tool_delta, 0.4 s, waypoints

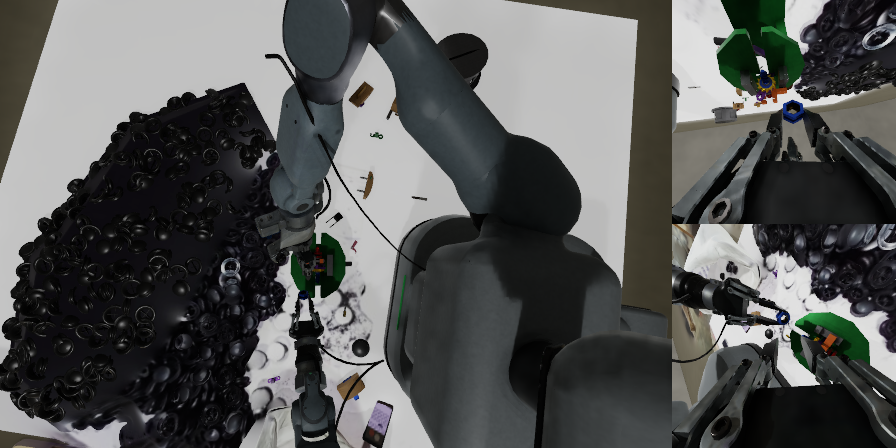R -81 881 -29, 2 80 -60, -45 55 71, 34. L -92 937 -97, -14 55 82, -99 -16 -6, 26. Camera 1187, 0 99 12, 100 0 0

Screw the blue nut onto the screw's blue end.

R449515538496514513501 L544469519498529508474
